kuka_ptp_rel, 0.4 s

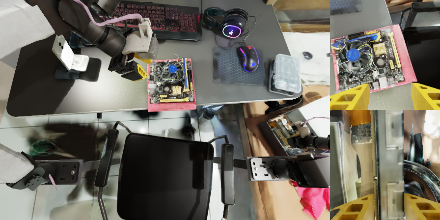R joints -75 161 73 -6 -15 -96, 125 -706 -272, 24 12 -96, 35 -93 -2, 30. L joints -38 112 103 -60 34 56, 293 51 186, -11 -63 -77, -98 18 0, 43. Camera 58 2 552, 28 -1 -96, -2 -100 0

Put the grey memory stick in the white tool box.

R: PTP_REL {A1 0.04, A2 -0.13, A3 -0.32, A4 0.39, A5 -0.04, A6 0.06}
R: GRIP(23.0)
L: GRIP(43.5)
